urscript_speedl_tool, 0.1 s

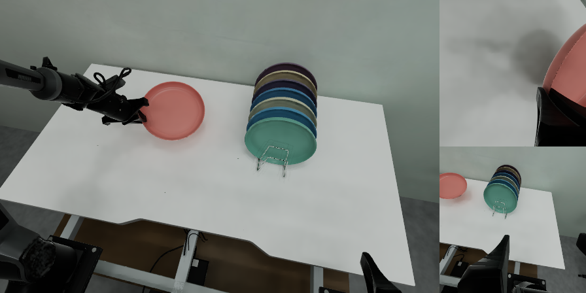R 251 340 19, 8 59 81, 100 -9 -3, 100. L -237 559 428, 33 88 33, 90 -40 17, 5. Camera 661, 0 86 51, 100 0 0

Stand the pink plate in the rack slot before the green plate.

speedl(in_tool([0.000, 0.000, 0.000, 0.00, 0.00, 0.00]), a=5) # right
rq_move(0) # right
speedl(in_tool([-0.071, 0.102, -0.122, 0.01, 0.32, 0.60]), a=5) # left
rq_move(255) # left
